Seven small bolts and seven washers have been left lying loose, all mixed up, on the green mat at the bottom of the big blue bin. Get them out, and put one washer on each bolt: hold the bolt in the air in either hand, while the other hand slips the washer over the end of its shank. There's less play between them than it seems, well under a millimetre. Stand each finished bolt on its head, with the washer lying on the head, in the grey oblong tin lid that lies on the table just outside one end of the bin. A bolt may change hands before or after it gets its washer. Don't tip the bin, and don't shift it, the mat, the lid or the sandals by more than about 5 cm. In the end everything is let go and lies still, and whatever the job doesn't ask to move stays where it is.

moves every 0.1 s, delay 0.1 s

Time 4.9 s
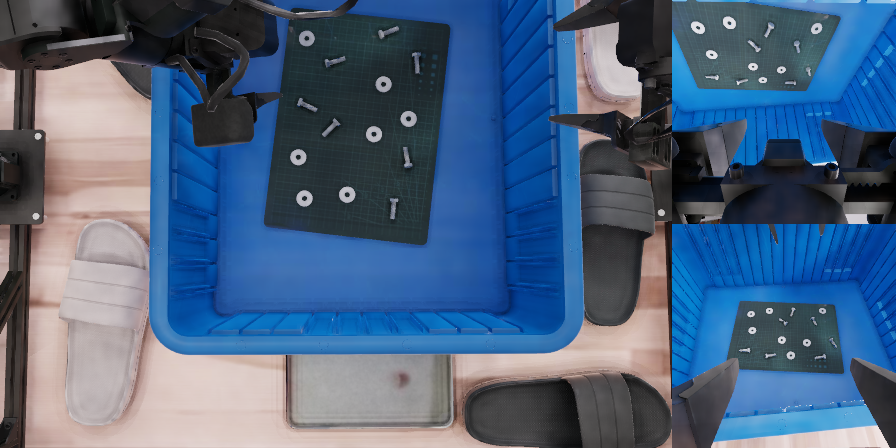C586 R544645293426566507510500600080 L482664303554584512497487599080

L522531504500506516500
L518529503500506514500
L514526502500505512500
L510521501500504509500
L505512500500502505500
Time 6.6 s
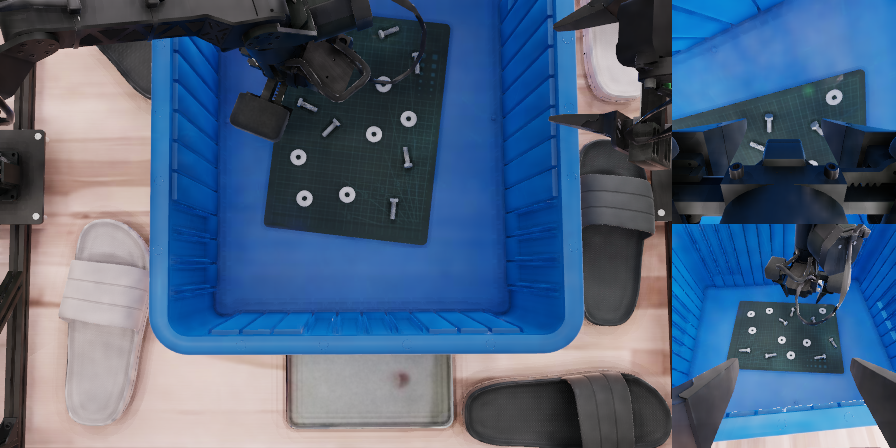C586 R544645293426566507510500600080 L479707310501600501543499590080

L498503500
hold
hold
hold
L502501496500500500460
L505503493500500500460
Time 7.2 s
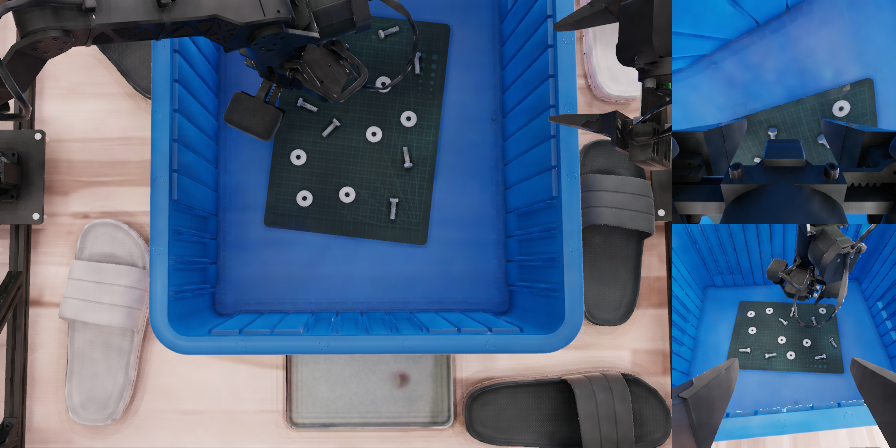C586 R544645293426567507510500600080 L478708309500600501544499590069

L506503493500500500460
L505503494500500500475
L503503495500499500487
L503504496
L502505498
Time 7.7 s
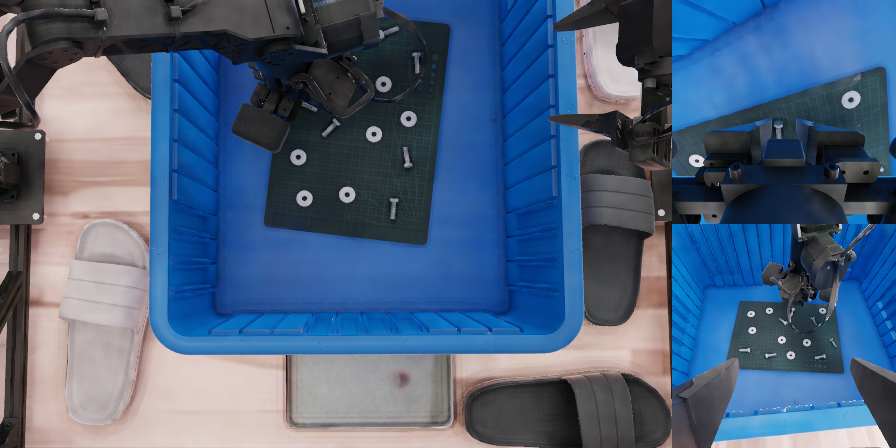C586 R544645293426567507510500600080 L480709306500600501544499590026

L501505498
L501505498
L501505498
L501505499
L501505498
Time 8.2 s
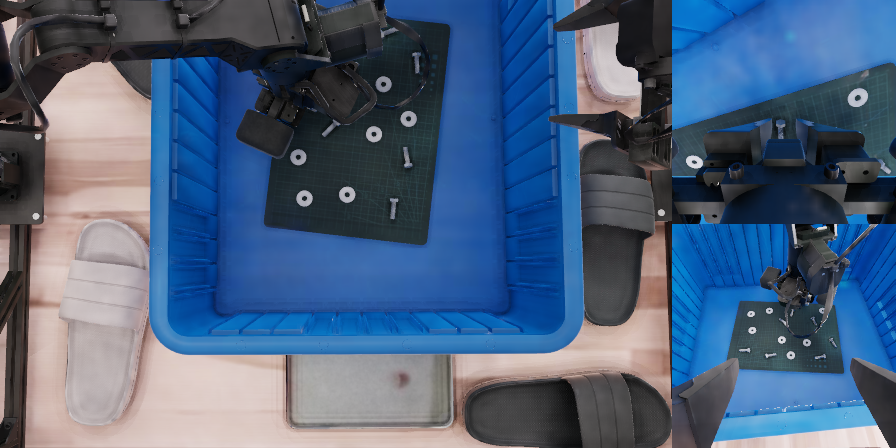C586 R544645293426567507510500600080 L481711305500600501544499590025

L500503499
L500503499
L500504500
L500504500
L500505500
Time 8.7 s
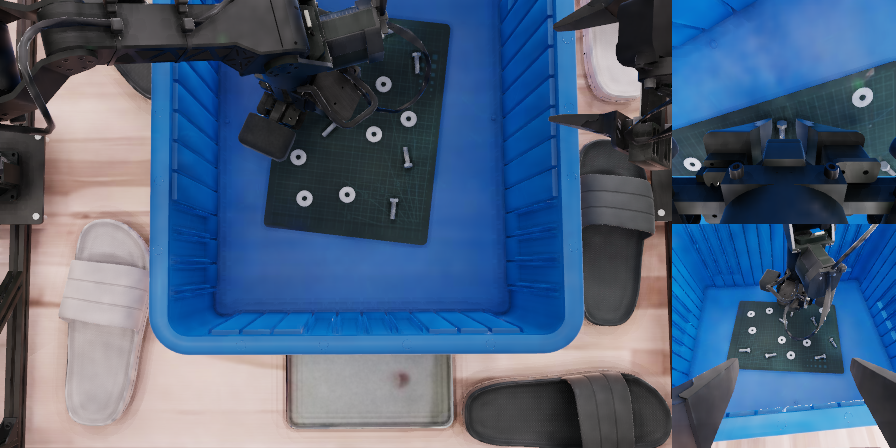C586 R544645293426567507510500600080 L482713305500600501544499590025

L500504500
L500505500
L500504500
L499503500
L499503500
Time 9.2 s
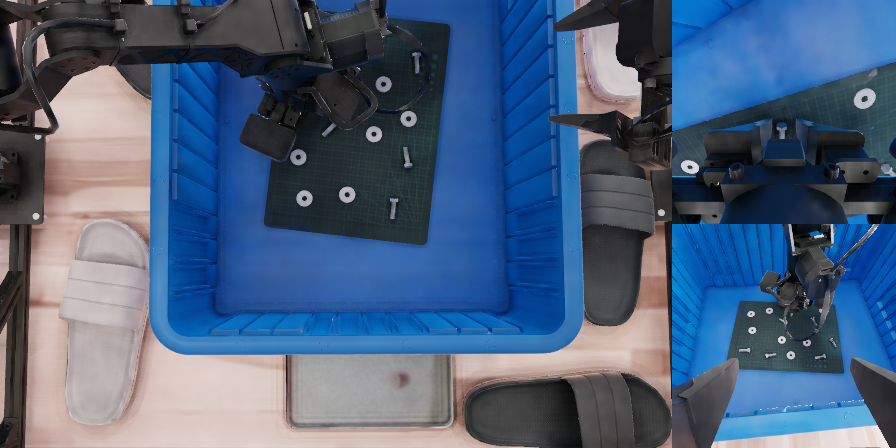C586 R544645293426567507510500600080 L482714305500600501544499590025

L499502500
L499502500
L499503500
L499502500
L499502500
L499503500
L499503500500500500475
L499502500500500500475
L499502500500500501486
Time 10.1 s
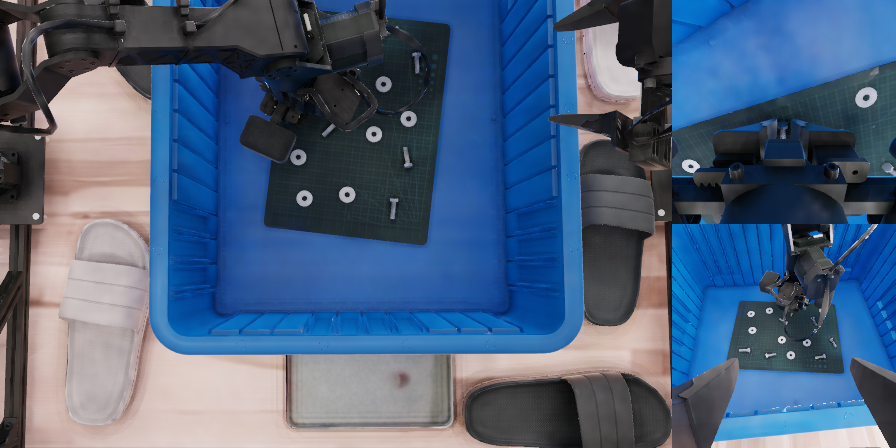C586 R544645293426567507510500600080 L482714304501600501544499590010

L499502501500500501491
L500502501500500500491
L499502501500500500491
L498494500
L498487499
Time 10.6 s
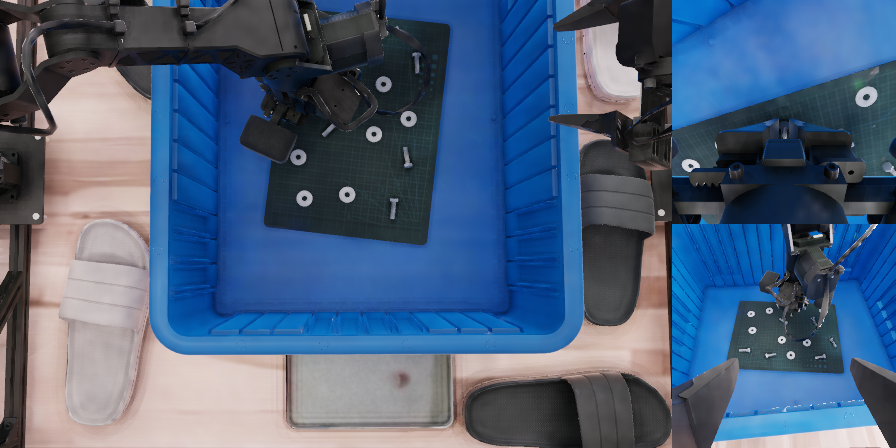C586 R544645293426567507510500600080 L482714304501600501544499590010

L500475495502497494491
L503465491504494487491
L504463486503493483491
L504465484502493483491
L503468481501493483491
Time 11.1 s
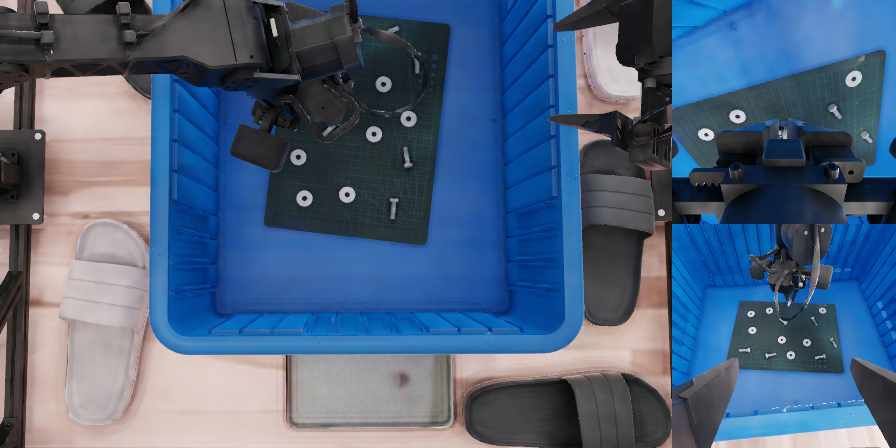C586 R544645293426567507510500600080 L483699300519598506535488593010

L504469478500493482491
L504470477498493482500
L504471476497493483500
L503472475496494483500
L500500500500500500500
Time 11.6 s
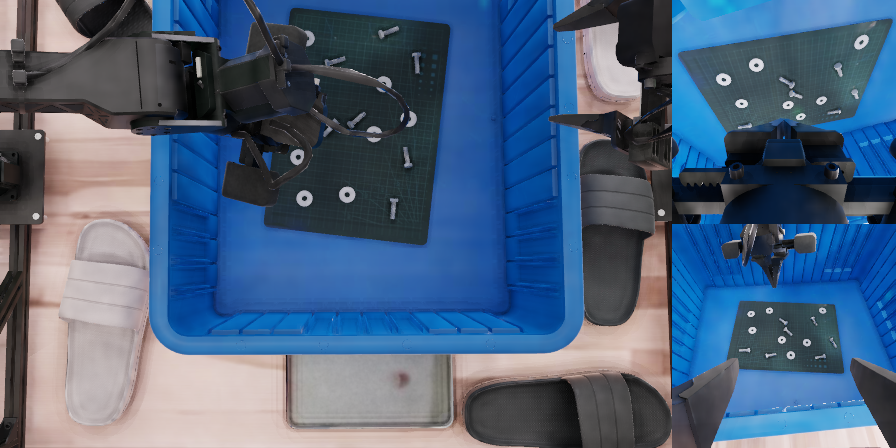C586 R544645293426567507510500600080 L485686289544589507520482596000

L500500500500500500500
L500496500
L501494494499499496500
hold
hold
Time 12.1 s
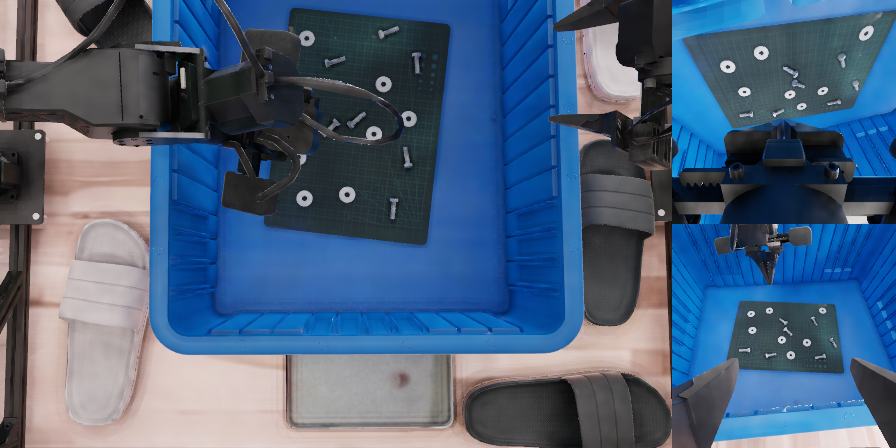C586 R544645293426567507510500600080 L485684288547588508518482597000

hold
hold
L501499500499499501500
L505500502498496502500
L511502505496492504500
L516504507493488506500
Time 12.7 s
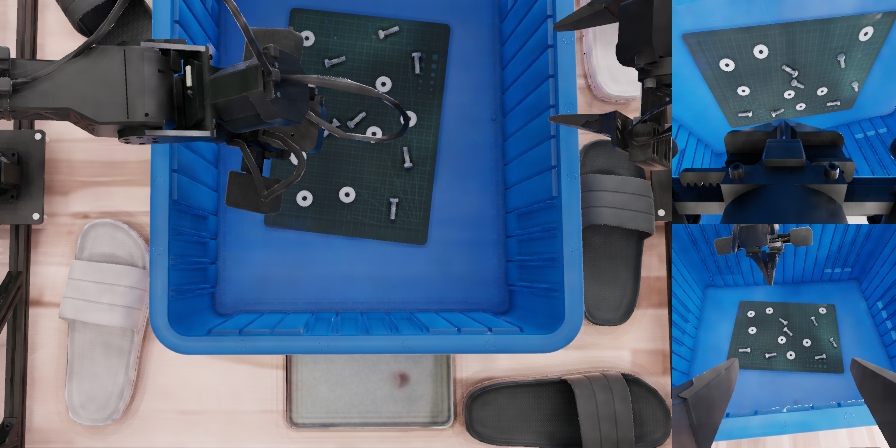C586 R544645293426567507510500600080 L487684289545589508514485598000

L520506509491484507500
L522510511491481509500
L522513513491479510500
L522515514490478510500
L520518515490477510500
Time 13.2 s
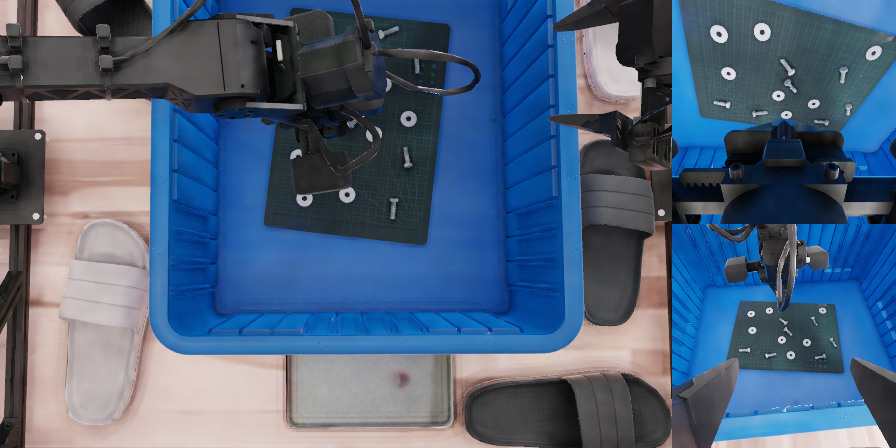C586 R544645293426567507510500600080 L498690294528596506483499598000

L517521515491476511500
L513522514493477511500
L510522513494479510500
L506521511495481509500
L504518510496483507500
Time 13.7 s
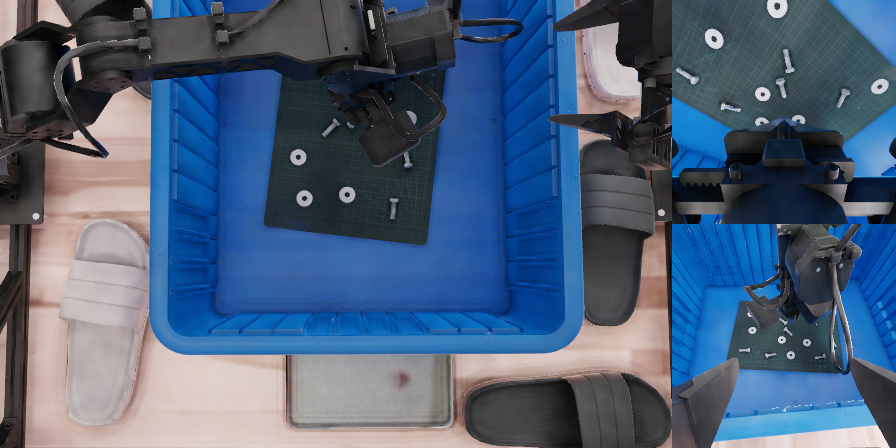C586 R544645293426567507510500600080 L504699301511599502450504586000

L502515508497487506500
L501509505498492503500
L500503501499497501500
hold
hold
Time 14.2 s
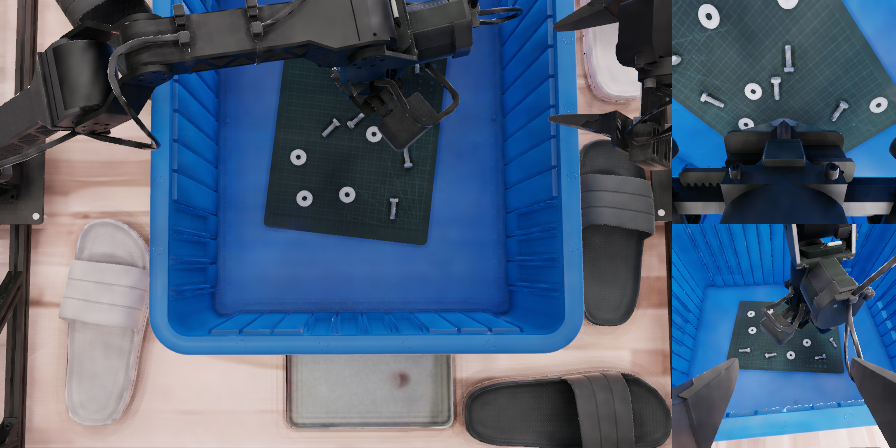C586 R544645293426567507510500600080 L505704303505600500437503577000

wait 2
L497503496500500501519
L494506490500500501519
L492506488500500501515
L495503493
L496505494
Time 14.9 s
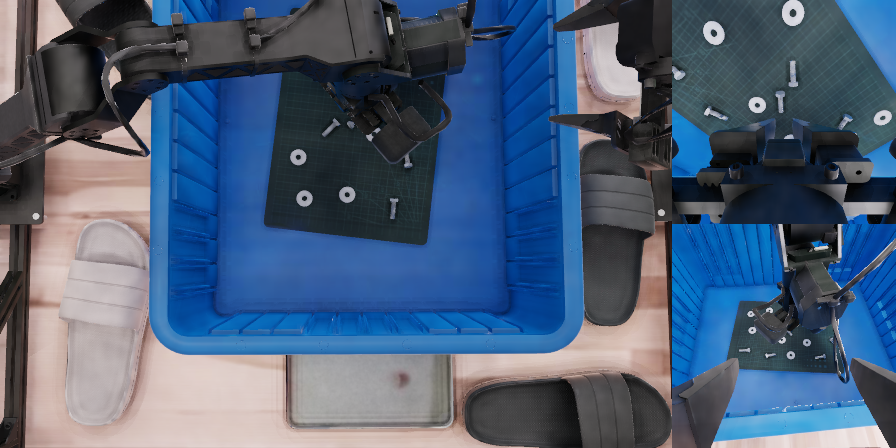C586 R544645293426567507510500600080 L502706299503600500437502578018

L495508492
L495507493499500501500
L496508494
L497509495500500501500
L497512495
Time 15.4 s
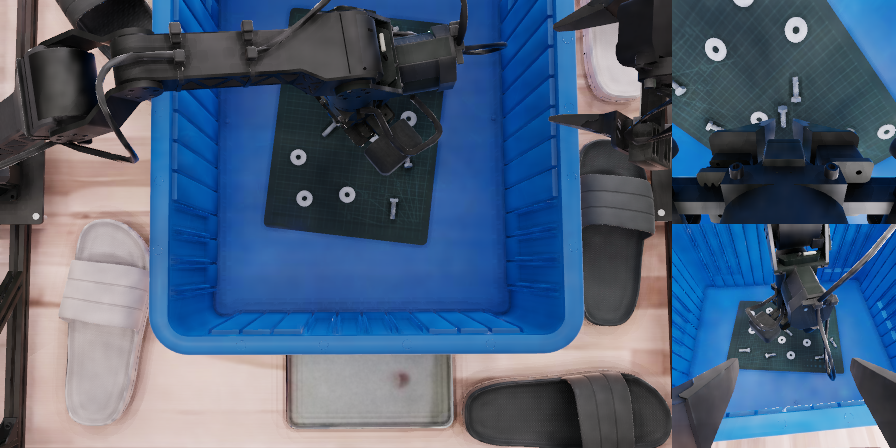C586 R544645293426567507510500600080 L500710297502600499437502578018

L498511497500500501500
L498511498
L499509499
L499505500500499501482
L499502500500499501482
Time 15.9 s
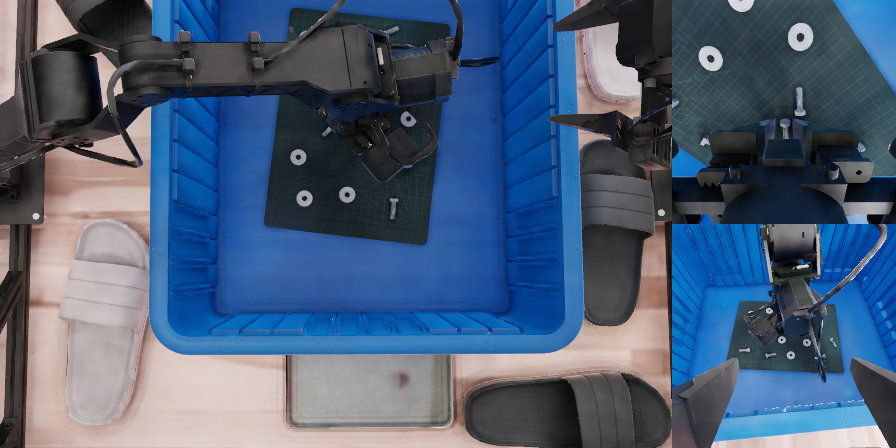C586 R544645293426567507510500600080 L500714296502600499437502578011

L499501500500500500491
L499502500500500500491
L499501500500500501491
L499493499
L500486499
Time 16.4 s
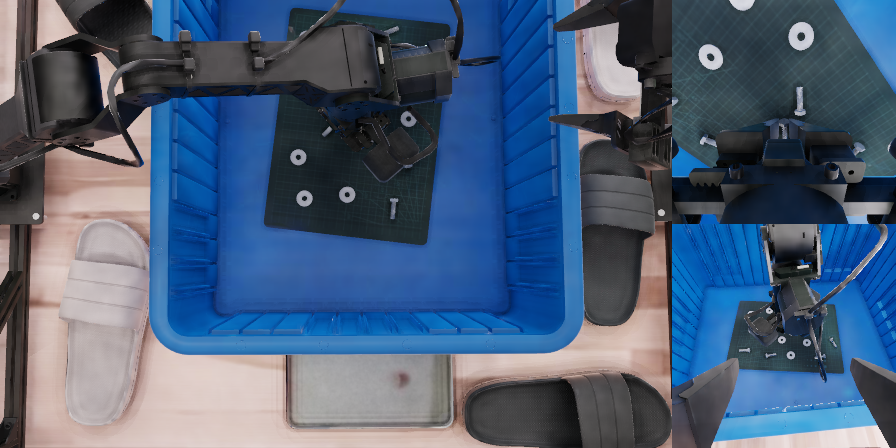C586 R544645293426567507510500600080 L500714296501600499437501577011

L500474497502504493491
L499467495504508486491
L499464491505510483491
L498466489504510483491
L496467487504510484491
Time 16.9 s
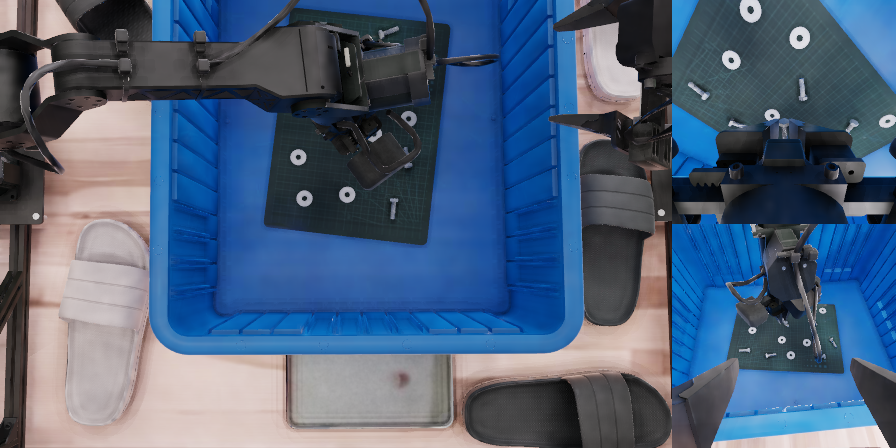C586 R544645293426567507510500600080 L499701293518598503446508584011

L496468485504510483491
L495468482504510483491
L495468480504510483491
L494470479504509483491
L494470478504509482491
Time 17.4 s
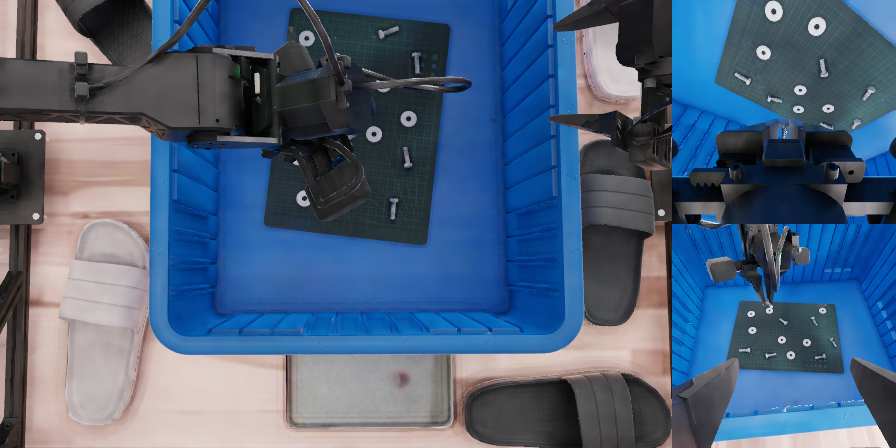C586 R544645293426567507510500600080 L497683283548587503466515593011

L493471476503508482491
L493472475503508482491
L492473474503508482491
L492474473503508482491
L492474472502508482491
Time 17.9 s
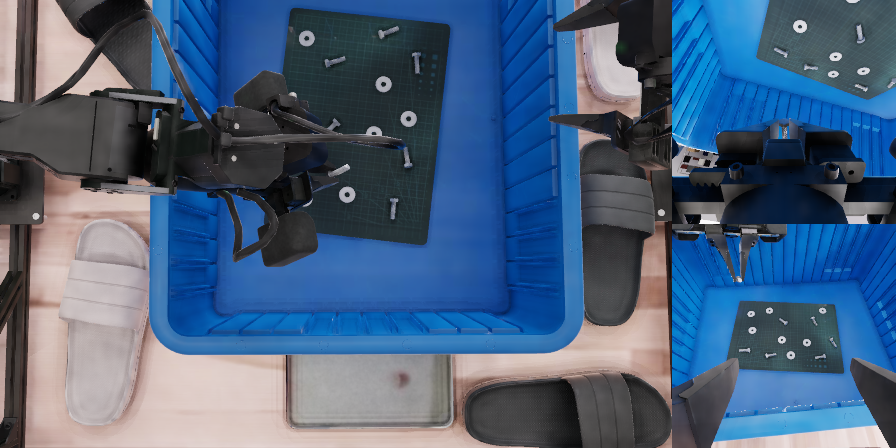C586 R544645293426567507510500600080 L494670270573568498485518597011

L491475472502508482491
L491475471501507481491
L490476469501507481491
L494485482500504489491
L497494494500501496491
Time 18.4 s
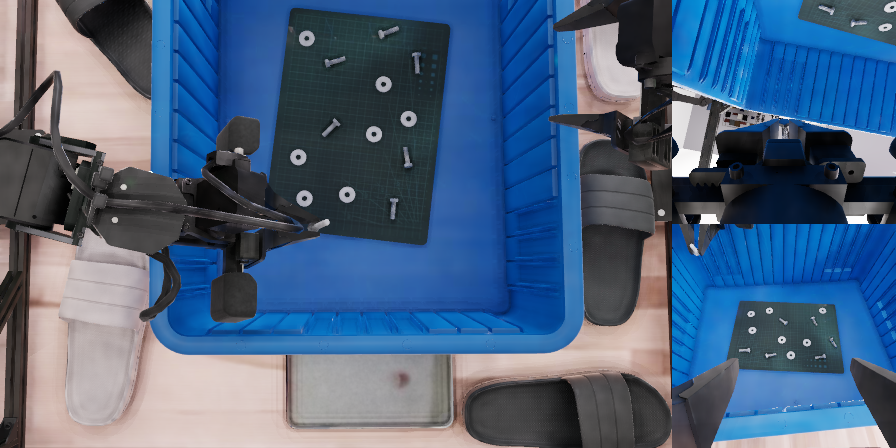C586 R544645293426567507510500600080 L490660257588546490502518598011

L500499502
hold
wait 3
R498501501
R494505502501499497500
R487511505501498493500
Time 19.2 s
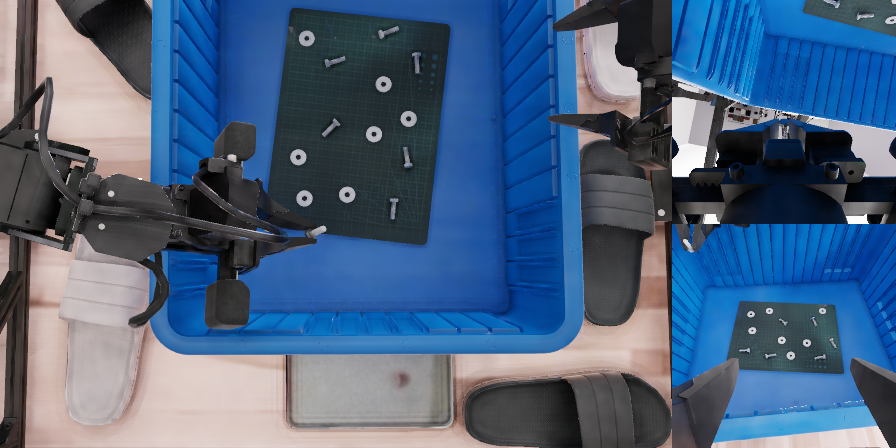C586 R543646293426567507509500600080 L490659257589545490502517598011

R481517507502497490500
R477523508502496487500
R473530509503495485500
R470537509503494483500
R470543509503493482500
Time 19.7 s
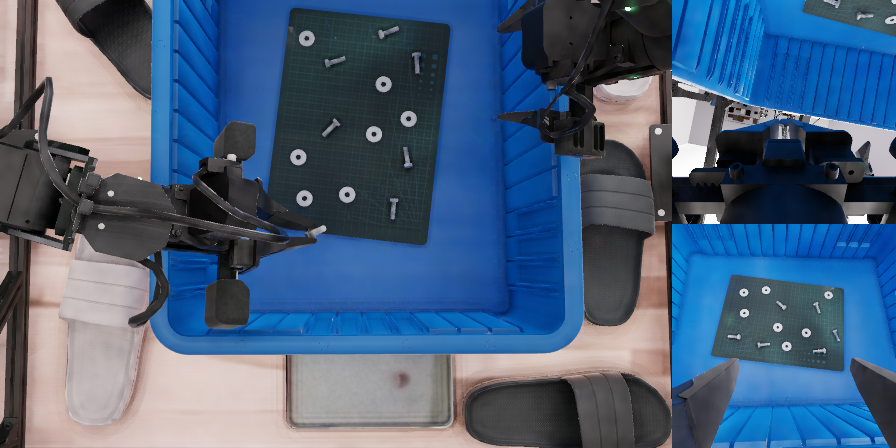C586 R531659297444582504500495600080 L490659257589544490502517598011

R471548508503492481500
R473551507503491481500
R476555505503490481500
R480556504503490481500
R484556502502490482500
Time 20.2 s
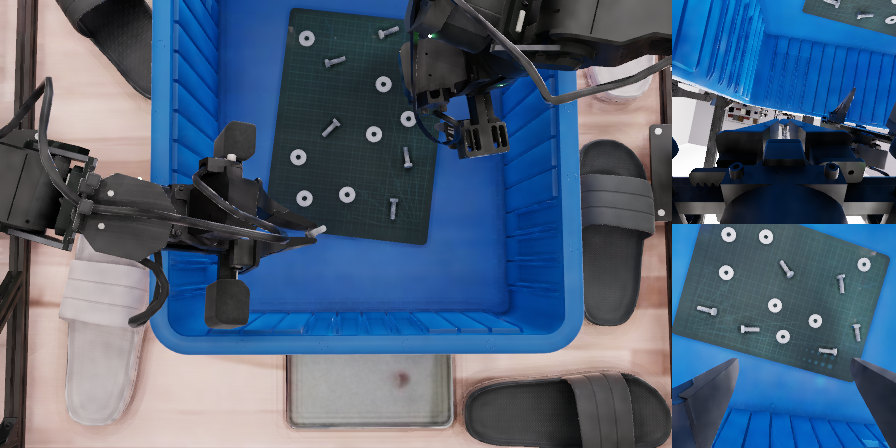C586 R519686299473596501482494598080 L490659257589544490502517598011

R488552502501491484500
R493547500501492486500
R496539500501494489500
R498530500501495491500
R499517500500497495500
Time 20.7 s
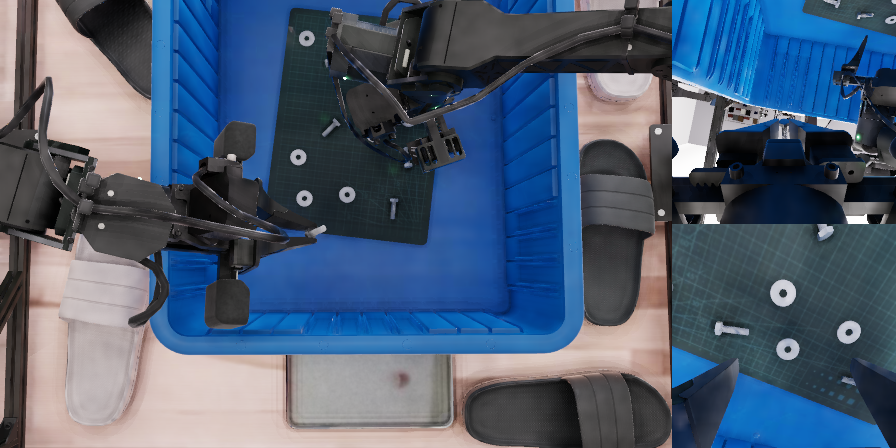C586 R517709299496600500468498595080 L490659257589544490502517598011

R500507501
hold
hold
hold
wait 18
R500501499500500500460
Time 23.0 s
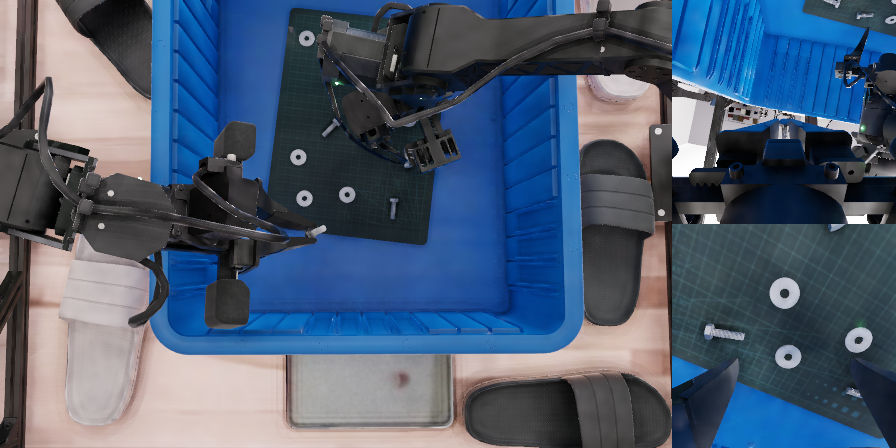C586 R517710299497600500467499594080 L490659257589544490502517598010

R501503499500500500460
R501503499500500500464
R502504499500500500483
R501504499500500500493
R501504499
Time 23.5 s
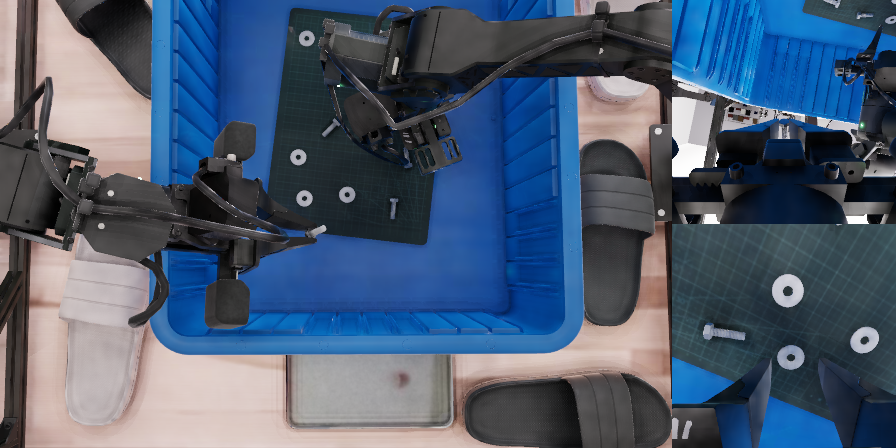C586 R517712299497600500467499594032 L490659257589544490502517598010

R501503500
R501504500
R501504500
R501504500
R500504500
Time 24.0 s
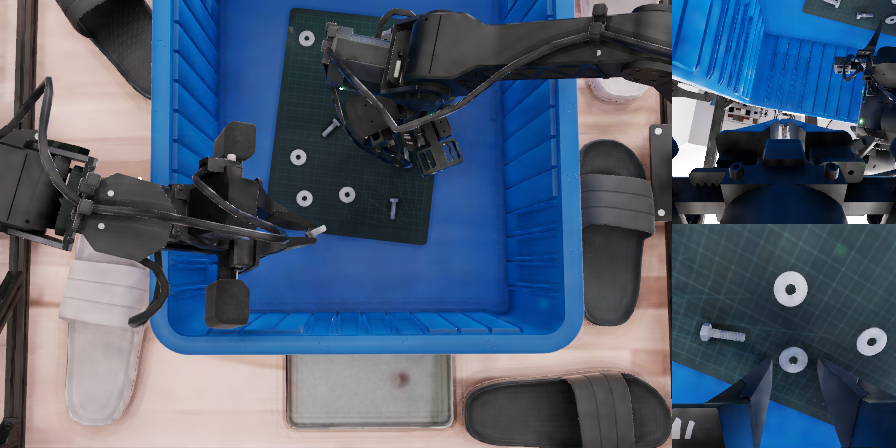C586 R518713299497600500467499594032 L490659257589544490502517598010

R500504500
R501504500
R500504500
R500504500
R500500500
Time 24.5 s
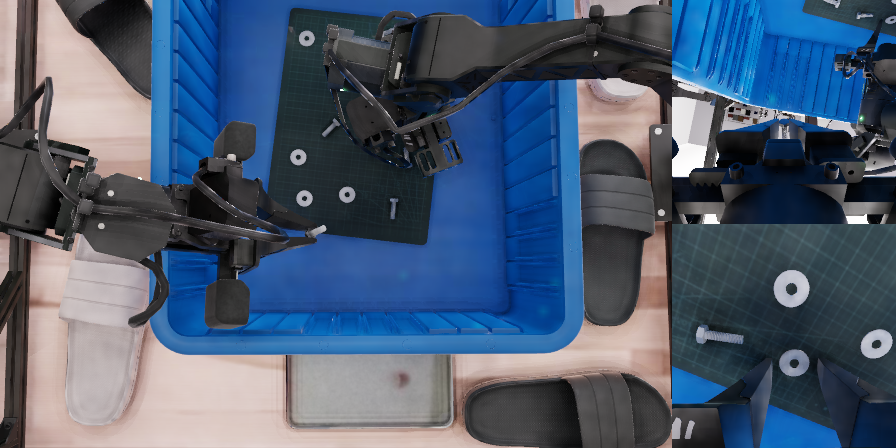C586 R518714299497600500467499594032 L490659257589544490502517598010

hold
hold
hold
hold
R500501500500500500468
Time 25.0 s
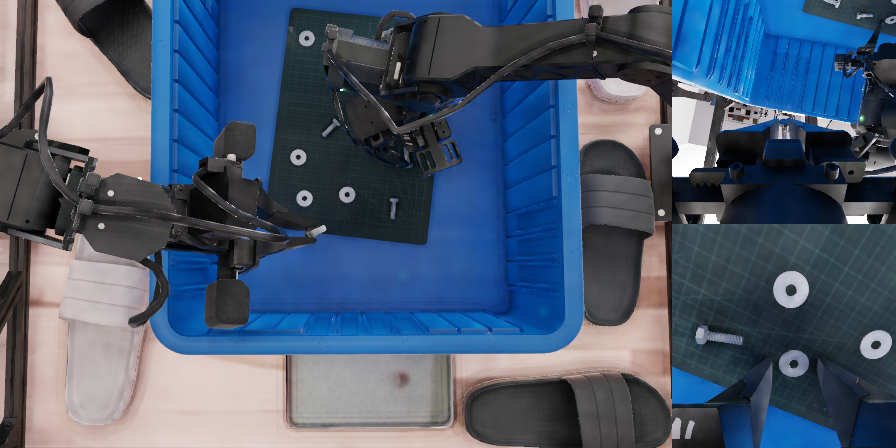C586 R518714299497600500467499594032 L490659257589544490502517598010

R500501500500500500468
R500501500500500500480
R501501500500500500481
R500501500500500500481
hold
R501493500
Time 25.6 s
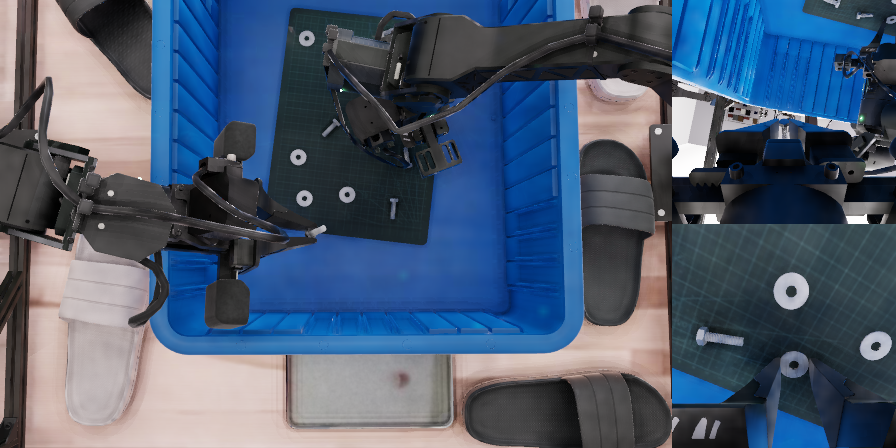C586 R518714298497600500467499594020 L490659257589544490502517598010

R501485500
R501473500
R502465500
R501476500
R500491500
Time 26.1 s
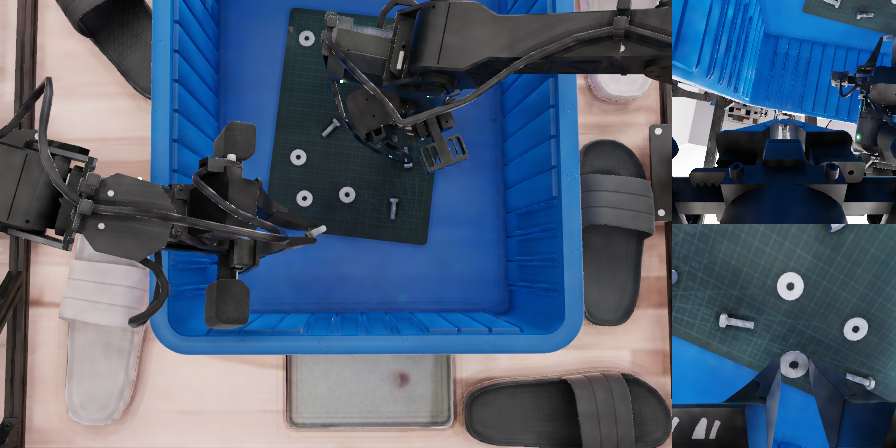C586 R518704298497600500467499594020 L490659257589544490502517598010

hold
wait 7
R498496497501501501490
R493488490501503505490
R485474480500507511490
R481461470498510517490
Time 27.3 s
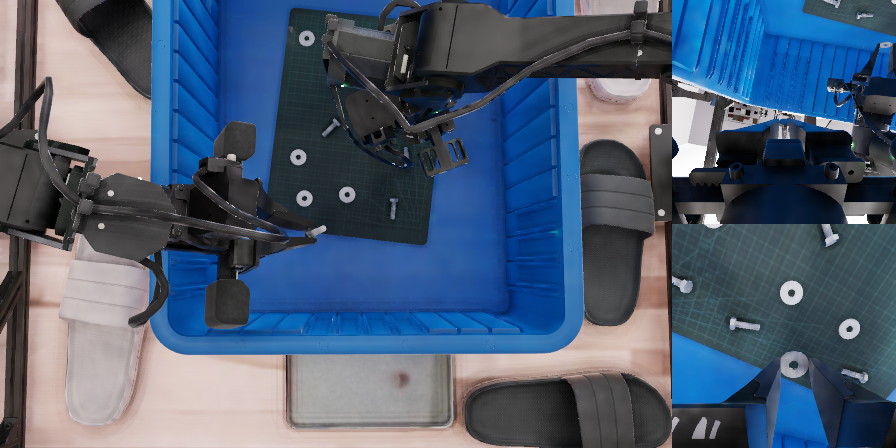C586 R515699295491600502471495596020 L490659257589544490502517598010

R480450460496512520490
R483444454493512522490
R487439451490512523490
R494439451486512522490
R500442454485510520490
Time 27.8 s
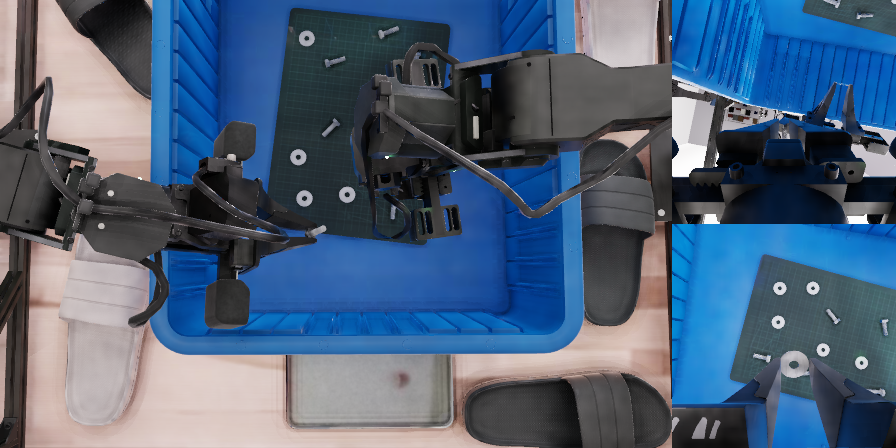C586 R507671273455589496493501600020 L490659257589544490502517598010

R505450460485507516490
R506461470488505512490
R505477482492503507490
R502490493496501503490
R501498499
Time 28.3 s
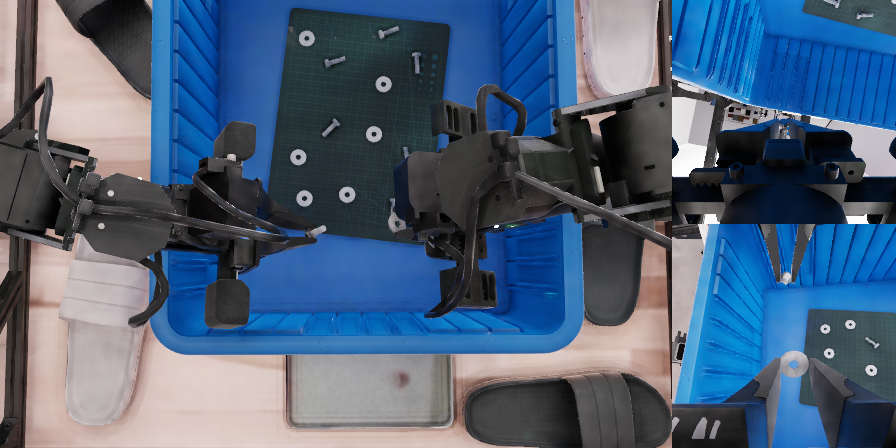C586 R509655260439578486501518598020 L490659257589544490502517598010

hold
hold
hold
L511505500
L530514499
L535519500
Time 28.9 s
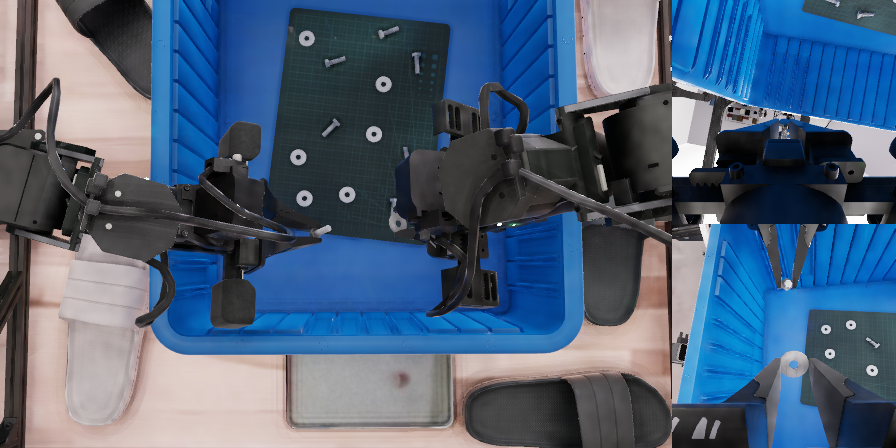C586 R509655260439578486500518598020 L495661257589544491501518598010

L519511499
L505503500
hold
hold
hold
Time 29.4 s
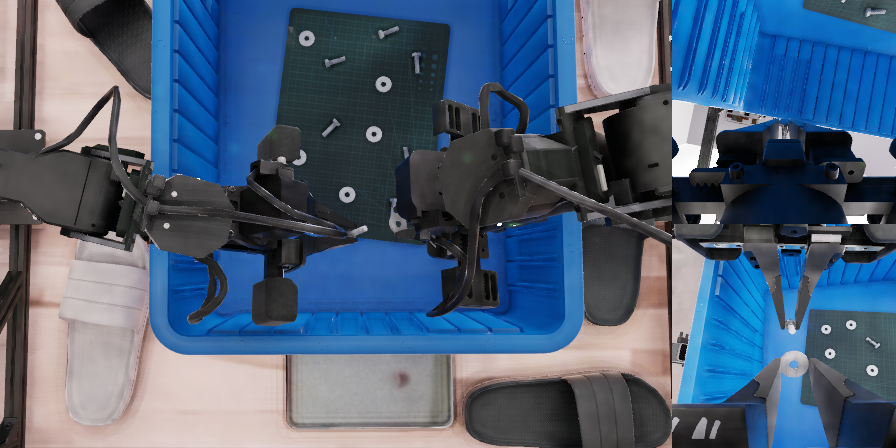C586 R509655260439578486500518598020 L500664257589544490502518598010

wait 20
R495501500500501503490
R486505500500502509490
R480507500500503514490
R484506500500502512490
R493502501500501506490
hold
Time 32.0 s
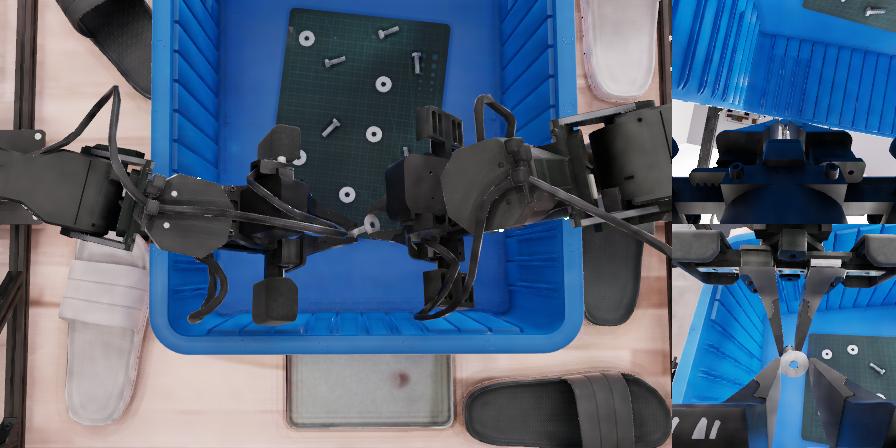C586 R502657260427567488500518598020 L500664257589544490502518598010

hold
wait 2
R501502499
R501503499
R501503500
R500502500
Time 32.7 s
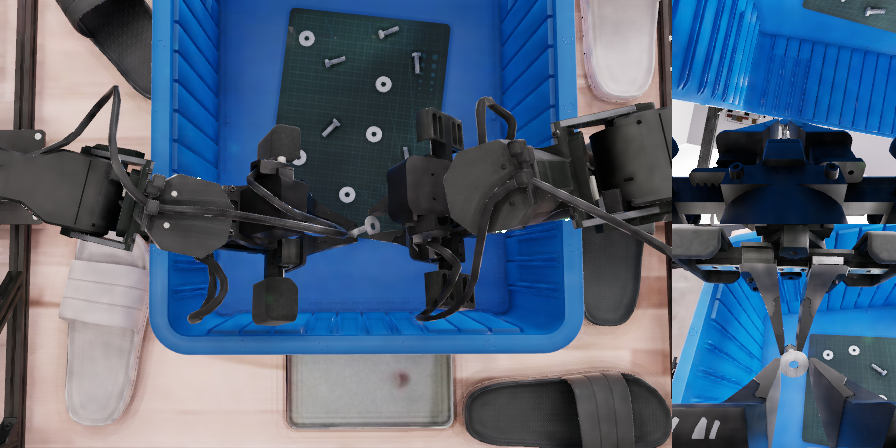C586 R503658260427567488500518598020 L500664257589544490502518598010

R499502500
R498503500
R498503500
R498503499
R498502499
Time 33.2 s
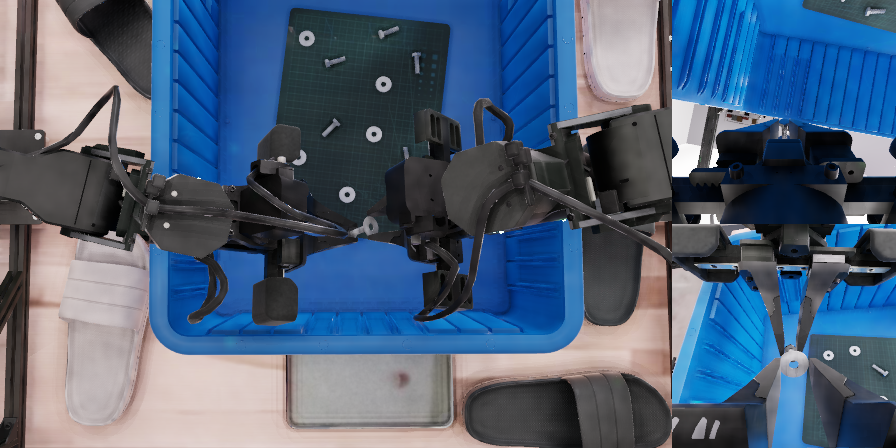C586 R502658259427567488500518598020 L500664257589544490502518598010

R499503500
R499503501
R498503500499500499490
R498503500
R498503500
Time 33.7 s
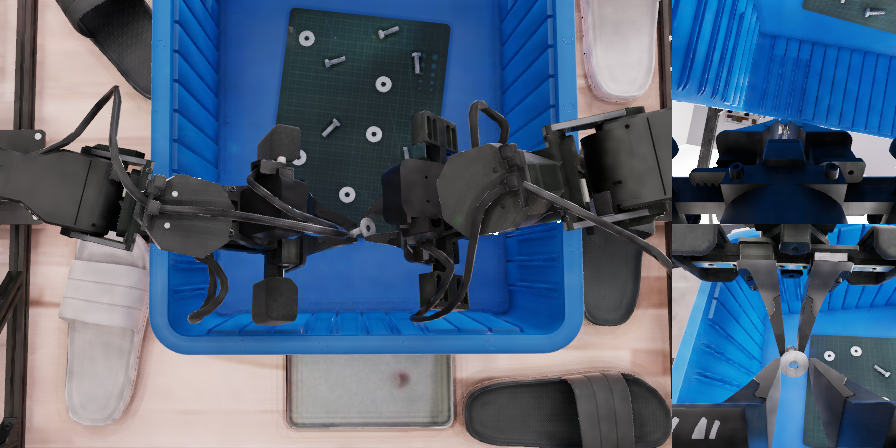C586 R501659259427567487500518598020 L500664257589545490502518598010

R500500500
R500500500
hold
hold
hold
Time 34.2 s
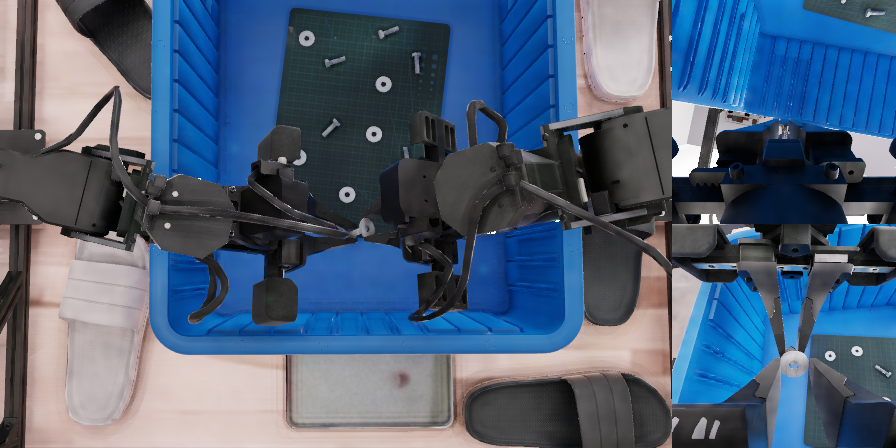C586 R501659259427567487500518598020 L500664257589545490502518598010

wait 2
R498501500
R497501500
R497501500
R499501500501500499490
R499501500500500501490
R499502500499500504490
R499502499499500505490
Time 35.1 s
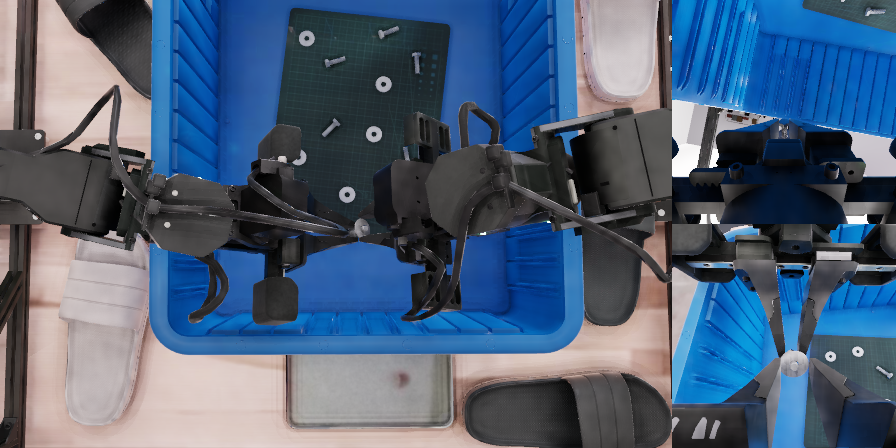C586 R500660259426566487500519598020 L500664257589545490502518598010

R499502499500500504490
hold
hold
hold
hold
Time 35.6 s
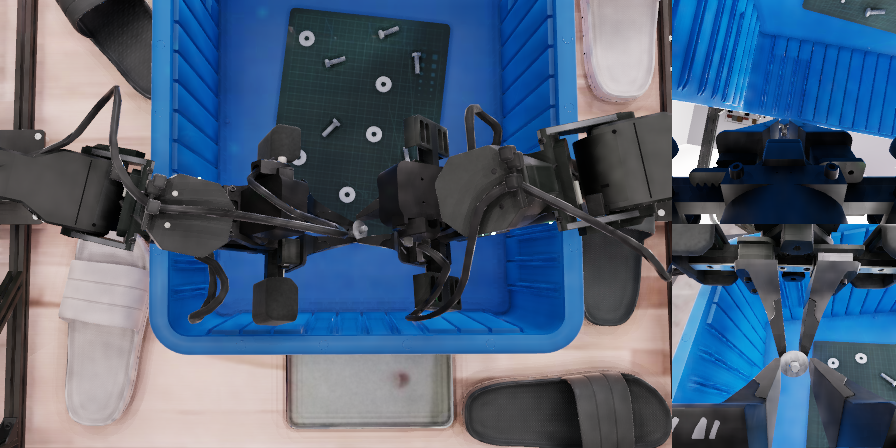C586 R500661259424563487499519598020 L500664257589545490502518598010

hold
hold
hold
hold
R500500500500500500514
R500500500500500500505
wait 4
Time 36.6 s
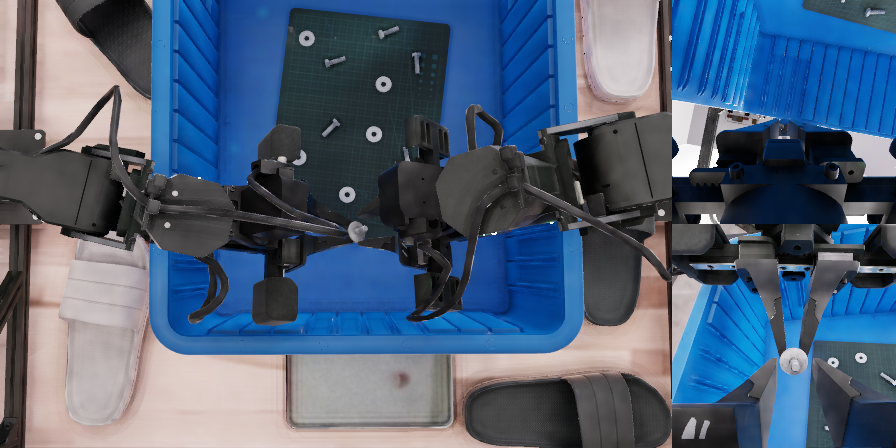C586 R500661259424563487499519598025 L500664257589545490502518598010

hold
R500500500500502505495
R500500500501504510495
R500501501501503507477
R500499501500501502479
R500499501500500500490
hold
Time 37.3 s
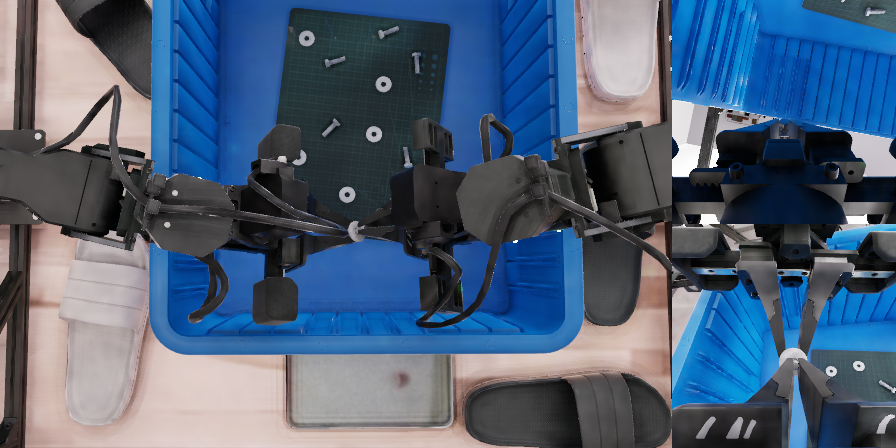C586 R500661259419557490500518598003 L500664257589544490502518598010

hold
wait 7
L500500500500500500519
L500501500500500500519
L500500500500500500515
hold
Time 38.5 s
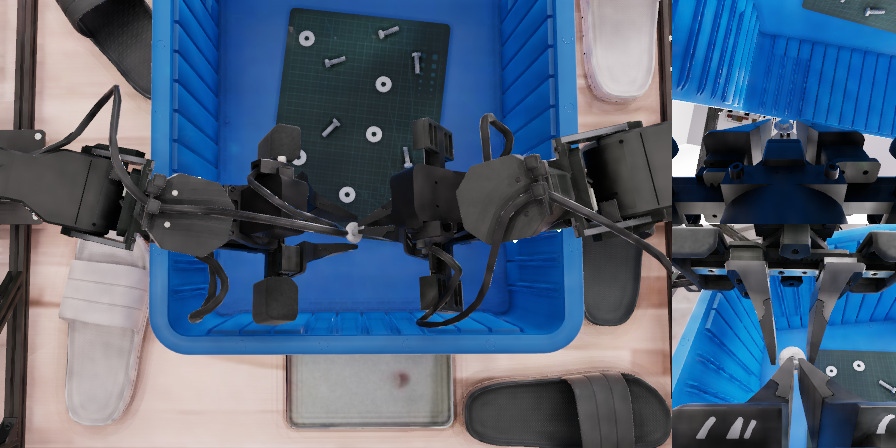C586 R500661259418557490500518598003 L500664257589544490502518598027

hold
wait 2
L491494501
L482488502
L476479514
L474474528
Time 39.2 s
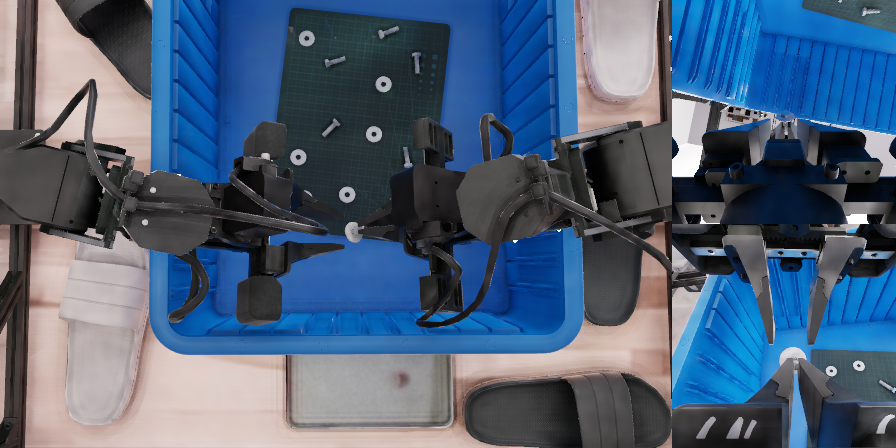C586 R500661259418557490500518598003 L494660259589544491502518598027

L472471535
L472471534
L483483519521510498500
L495494506543520496500
L500500498554525494500
